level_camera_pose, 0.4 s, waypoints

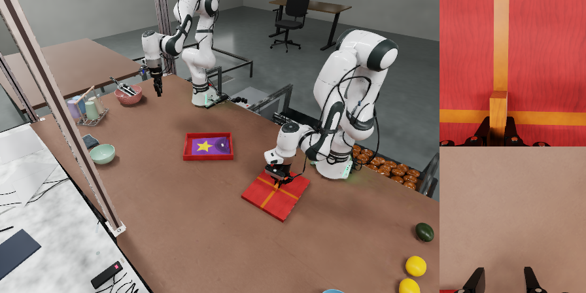R -375 725 1380, 1 100 0, -2 0 100, 40. L 292 934 813, 0 100 0, -79 0 61, 15. Camera 972, 0 64 76, 100 0 0
R406681595501600500498500600040 L573733453500600500421500561015

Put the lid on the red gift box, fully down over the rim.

L573727454500600500421500561000
